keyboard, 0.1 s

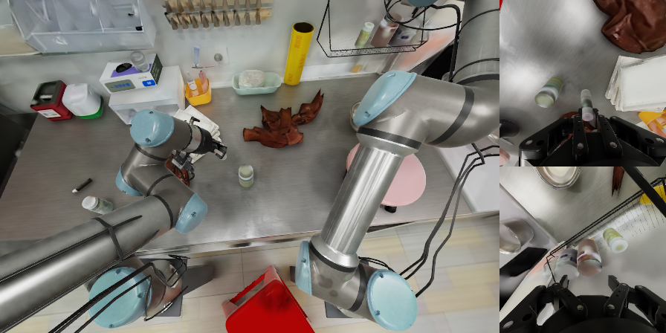R 555 414 840, 28 84 46, -87 2 49, 87. L -104 592 356, 32 87 38, -76 0 65, 25. Camera 746, 0 90 43, 100 0 0

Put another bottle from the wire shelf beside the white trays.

L> d2 f3 w4 x25
